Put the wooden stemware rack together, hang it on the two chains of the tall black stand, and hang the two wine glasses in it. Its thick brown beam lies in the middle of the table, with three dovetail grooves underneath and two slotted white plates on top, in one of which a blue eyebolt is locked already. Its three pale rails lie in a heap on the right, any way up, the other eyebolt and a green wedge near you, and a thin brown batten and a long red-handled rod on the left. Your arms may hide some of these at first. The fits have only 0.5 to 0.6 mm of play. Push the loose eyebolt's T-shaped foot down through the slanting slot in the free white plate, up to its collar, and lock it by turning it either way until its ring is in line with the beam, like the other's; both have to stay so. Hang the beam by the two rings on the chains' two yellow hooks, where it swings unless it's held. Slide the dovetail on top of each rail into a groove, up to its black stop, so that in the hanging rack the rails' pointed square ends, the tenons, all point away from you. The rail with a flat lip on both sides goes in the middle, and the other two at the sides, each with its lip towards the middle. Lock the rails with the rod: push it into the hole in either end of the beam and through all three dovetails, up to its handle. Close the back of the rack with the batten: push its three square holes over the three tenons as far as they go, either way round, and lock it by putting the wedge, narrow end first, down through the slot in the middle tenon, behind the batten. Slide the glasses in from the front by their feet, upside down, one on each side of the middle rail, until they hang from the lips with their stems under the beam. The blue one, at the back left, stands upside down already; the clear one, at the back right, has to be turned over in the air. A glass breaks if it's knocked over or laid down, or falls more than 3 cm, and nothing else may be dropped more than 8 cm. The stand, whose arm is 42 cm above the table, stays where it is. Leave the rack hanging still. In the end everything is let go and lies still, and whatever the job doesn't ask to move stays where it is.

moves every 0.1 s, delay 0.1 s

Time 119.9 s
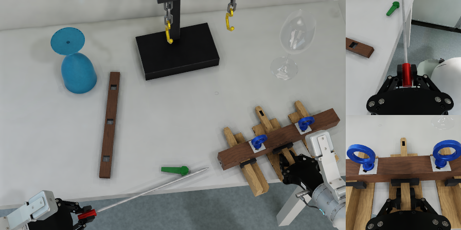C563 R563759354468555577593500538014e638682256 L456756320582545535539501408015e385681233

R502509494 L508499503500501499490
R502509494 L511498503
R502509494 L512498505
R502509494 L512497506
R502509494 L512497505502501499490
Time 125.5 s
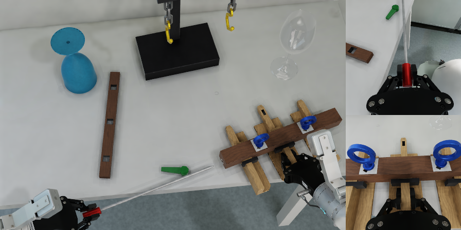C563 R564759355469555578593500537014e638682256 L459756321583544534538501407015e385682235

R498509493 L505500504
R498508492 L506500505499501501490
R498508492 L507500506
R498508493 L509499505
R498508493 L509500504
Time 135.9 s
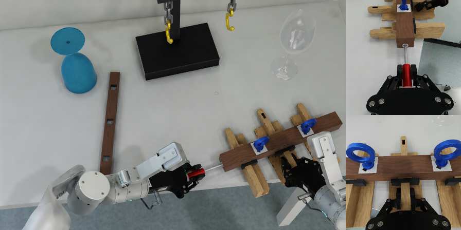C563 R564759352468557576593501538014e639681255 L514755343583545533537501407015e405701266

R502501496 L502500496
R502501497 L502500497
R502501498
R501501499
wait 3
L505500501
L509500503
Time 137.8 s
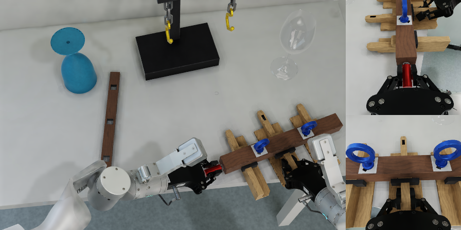C563 R564759351468557576593501538014e639681255 L524755345583545533537501407014e412704271

L505500502
L504499501
L503499501
L502499500
L502499500
L502499500
L502499500
L502499500
L502499500
L502499500
L502499500
L502499500
L502499500
L502499500
L502499500500500500518
L502499500500500500518
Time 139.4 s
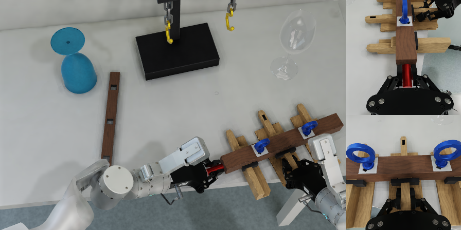C563 R565760352469557576593500538014e639681254 L525755346583545533537501407016e412704272

L501499500500500500515
L498501501
L498501501
L498501501
L498501501
L498501501
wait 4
L497499499
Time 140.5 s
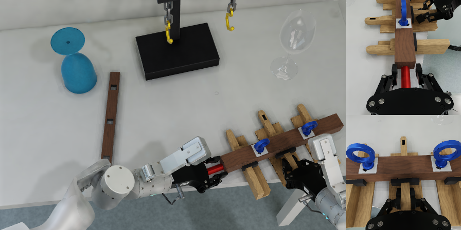C563 R565760352469557576593500538014e639681254 L526755346583545533537501407031e412704272

L494497498
L488493496
L483490494
L477490495499497500500
L474491497499495501500
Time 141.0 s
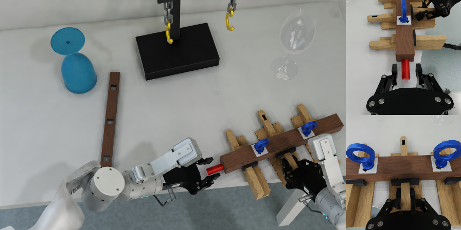C563 R565760352469557576593500538014e639681254 L519752344582545534538500408031e407702268

L471495502499490501510
L470499505498486502510
L469502505496483502507
L469502507496481502500
L469503507497481502500
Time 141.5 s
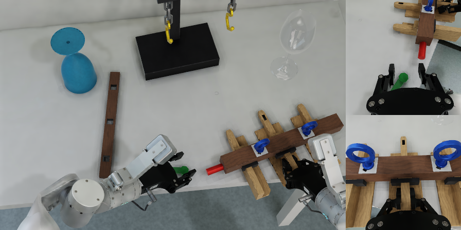C563 R565760352469557576593500538014e639681254 L503751347569549553562498421041e400699260

L470503507497482502500
L469504507496482502500
L469503508496482502500
L470503508497482502500e498507489
L470502508497481502500e500509491
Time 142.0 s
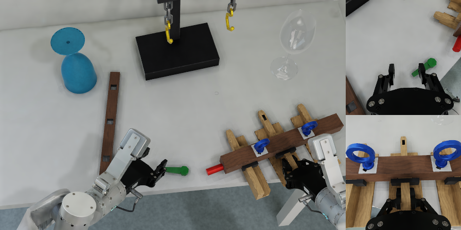C563 R565760352469557576593500538014e639681254 L486752351546555570585497447041e397700254

L470503507496481502500
L471503507497482502500
L474502507497483502500
L479502505497486501500
L485501505498489500500
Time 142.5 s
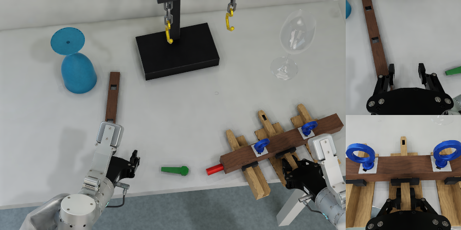C563 R565760352469557576593500538014e639681254 L470753355519561577597498477041e397702252

L487501504499491500500
L489501503499492501500
L491502503499494501500
L495502502499495500500
L494502502499495500500
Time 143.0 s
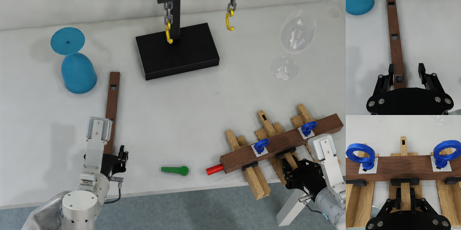C563 R565760352469557576593500538014e639681254 L464753356508563577600500490041e398704253

L497501501
L497501501499497500500
L495501501499496500500
L496500502499497500500
L498500501
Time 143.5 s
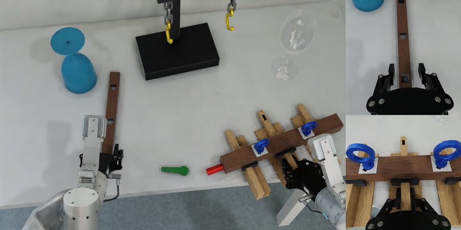C563 R565760352469557576593500538014e639681254 L461754357503564577600500496041e399705254

hold
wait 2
L501503504
L501507508
L502510513
L503512513
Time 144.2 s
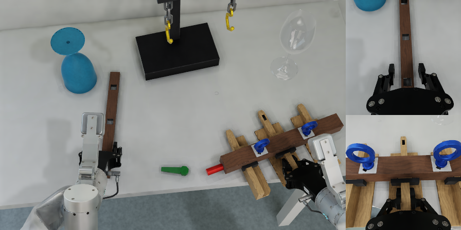C563 R565760352469557576593500538014e639681254 L461756360503564577600500497041e401706255

L503511512
L502507507
L502505506
L502505506
L502505506
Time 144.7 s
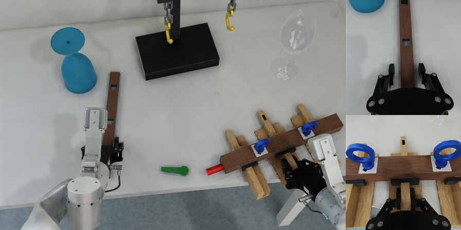C563 R565760352469557576593500538014e639681254 L461760364503564576600500497041e403707258

L502505506
L502504505
L502504504
L502504505
L502503503501500500460
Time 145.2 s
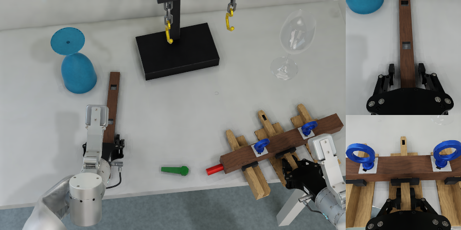C563 R565760351469557576593500538014e639681254 L461762367503564576600500497041e404708259

L502501501501500500460
L502501500500500500471
L501502499500500500477
L501502499500500500477
L501502499500500500477
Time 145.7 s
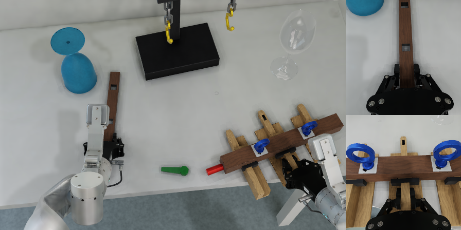C563 R565760351469557576593500538014e639681254 L462762367502563577600500497023e405708259

L501502499
L501502499
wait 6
R500496500 L500497499
R500492500 L500493499
R501483501 L500482500
R502473504 L498471502
R500466508505499502490 L502462505501501497490
